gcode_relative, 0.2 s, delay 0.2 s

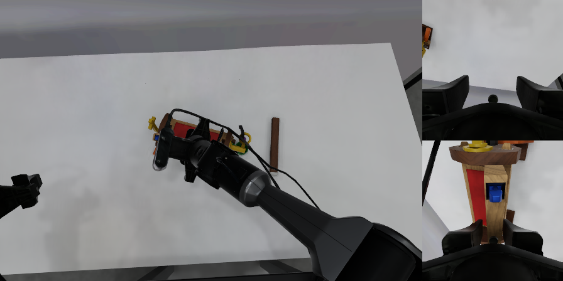R 377 65 133, 43 25 -87, -89 28 -36, 30. L 263 367 283, 49 9 -87, -22 97 -2, 65. Camera 177 18 774, 31 -1 -95, -3 -100 0

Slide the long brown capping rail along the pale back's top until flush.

T1 G91 G1 X-9.0 Y-26.4 Z31.3 A4.4 B2.3 C-8.9 S29.7
T2 G91 G1 X0.0 Y0.0 Z0.0 A0.0 B0.0 C0.0 S64.5
